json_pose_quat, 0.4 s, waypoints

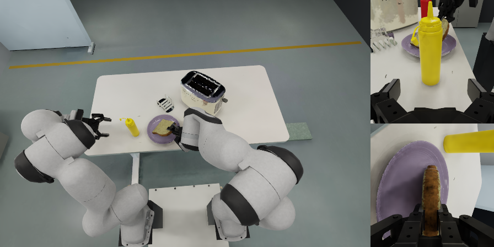R 401 44 81, 48 68 -56, 33 45 83, 12. L 427 380 104, 0 -93 -37, -100 0 1, 85. Camera -82 -31 1036, 48 -1 -88, -5 -100 -2
{"right": {"position": [0.401, 0.044, 0.081], "rotation": [0.140, 0.271, 0.840, 0.448], "gripper": 0.012}, "left": {"position": [0.427, 0.380, 0.104], "rotation": [0.397, 0.588, -0.584, 0.395], "gripper": 0.085}}

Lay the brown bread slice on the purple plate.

{"right": {"position": [0.414, 0.062, 0.084], "rotation": [0.143, 0.254, 0.837, 0.463], "gripper": 0.045}, "left": {"position": [0.426, 0.380, 0.104], "rotation": [0.397, 0.588, -0.584, 0.394]}}
